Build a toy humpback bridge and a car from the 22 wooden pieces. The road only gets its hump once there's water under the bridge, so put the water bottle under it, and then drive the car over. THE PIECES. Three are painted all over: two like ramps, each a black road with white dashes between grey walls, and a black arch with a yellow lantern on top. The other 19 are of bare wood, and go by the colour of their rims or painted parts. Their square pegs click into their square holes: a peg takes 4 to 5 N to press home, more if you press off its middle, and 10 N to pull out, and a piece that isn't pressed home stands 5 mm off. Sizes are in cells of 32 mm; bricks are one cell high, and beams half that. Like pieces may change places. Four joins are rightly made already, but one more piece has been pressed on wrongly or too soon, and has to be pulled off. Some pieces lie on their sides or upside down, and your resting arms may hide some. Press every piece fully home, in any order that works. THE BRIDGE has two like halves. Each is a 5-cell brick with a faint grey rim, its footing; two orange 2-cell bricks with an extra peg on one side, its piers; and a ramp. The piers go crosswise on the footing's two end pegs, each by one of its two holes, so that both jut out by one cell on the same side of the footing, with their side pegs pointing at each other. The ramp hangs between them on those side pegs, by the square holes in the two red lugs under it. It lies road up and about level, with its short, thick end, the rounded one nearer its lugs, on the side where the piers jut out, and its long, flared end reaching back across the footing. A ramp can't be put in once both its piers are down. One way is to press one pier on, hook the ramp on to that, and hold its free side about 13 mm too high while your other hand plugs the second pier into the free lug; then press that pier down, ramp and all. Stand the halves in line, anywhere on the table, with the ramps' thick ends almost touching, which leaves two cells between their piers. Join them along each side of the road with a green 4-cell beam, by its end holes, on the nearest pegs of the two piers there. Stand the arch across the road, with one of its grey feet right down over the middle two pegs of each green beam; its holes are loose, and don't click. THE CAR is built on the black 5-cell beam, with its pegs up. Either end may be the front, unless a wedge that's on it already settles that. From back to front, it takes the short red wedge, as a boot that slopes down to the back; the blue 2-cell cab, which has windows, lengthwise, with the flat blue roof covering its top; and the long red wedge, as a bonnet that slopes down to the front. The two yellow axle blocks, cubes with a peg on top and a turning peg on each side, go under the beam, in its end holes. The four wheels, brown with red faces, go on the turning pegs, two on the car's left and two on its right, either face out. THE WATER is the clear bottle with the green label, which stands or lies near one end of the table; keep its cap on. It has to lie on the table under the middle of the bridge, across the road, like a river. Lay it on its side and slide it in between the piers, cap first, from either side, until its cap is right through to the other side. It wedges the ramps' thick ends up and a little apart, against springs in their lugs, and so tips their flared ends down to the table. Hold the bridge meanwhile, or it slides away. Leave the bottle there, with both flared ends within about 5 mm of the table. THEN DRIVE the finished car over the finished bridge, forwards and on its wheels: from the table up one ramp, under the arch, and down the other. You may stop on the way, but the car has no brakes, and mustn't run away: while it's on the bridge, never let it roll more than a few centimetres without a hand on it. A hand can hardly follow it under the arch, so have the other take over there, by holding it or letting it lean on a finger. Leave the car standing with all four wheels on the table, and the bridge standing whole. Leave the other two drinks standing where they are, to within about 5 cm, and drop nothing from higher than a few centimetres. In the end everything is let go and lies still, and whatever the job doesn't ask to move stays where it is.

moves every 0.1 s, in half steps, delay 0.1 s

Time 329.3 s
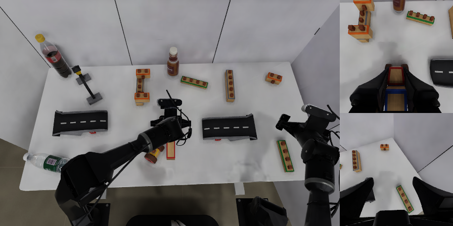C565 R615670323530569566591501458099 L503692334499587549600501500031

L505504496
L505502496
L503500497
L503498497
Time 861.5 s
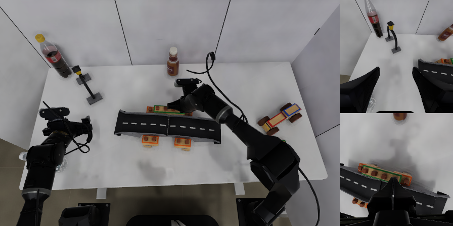C565 R514689346478593530597518515000 L421668325491568573599502510079

R512538487490500491500
R512538487490500491500
R518558480485500489500
R522576474481500484500
R526590468475500480500
R532602461471500477500
R530596462472500479500
R529594465474500478500
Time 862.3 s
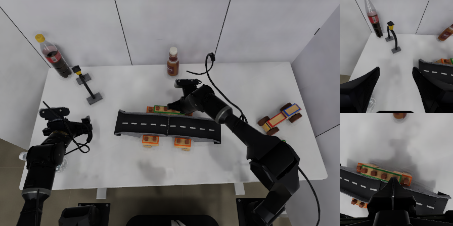C565 R514690346478593529597518515000 L421668325491568573599502510079

R516554481484500487500
R504518494496500495500
R508524493493500494500
R507528491493500494500
R508520493494500496500
R504512494497500497500
R505502496
R503492497499500498500
R503484497
R503478497
R505472496
R504470494
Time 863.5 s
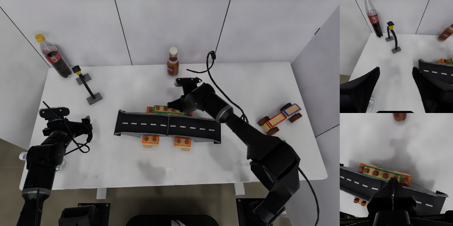C565 R514687346478593530597518515000 L421668325491568573599502510079

R504480494
R502492495
R502500495
R502502495
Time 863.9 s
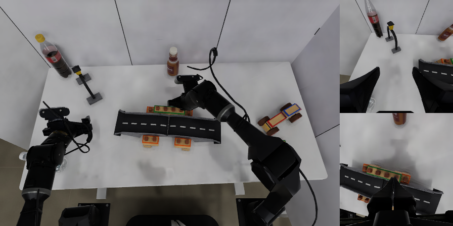C565 R515684346478593530597518515000 L421668325491568573599502510079

R502502495
R502502495
R502502495
hold
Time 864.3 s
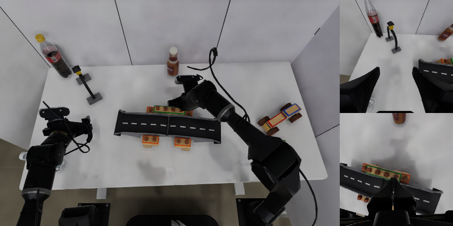C565 R515684346479593529597518515000 L421668325491568573599502510079

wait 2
R526496507499502498514
R551494514500502496511
R575492519501502493517
R587496518501502493510
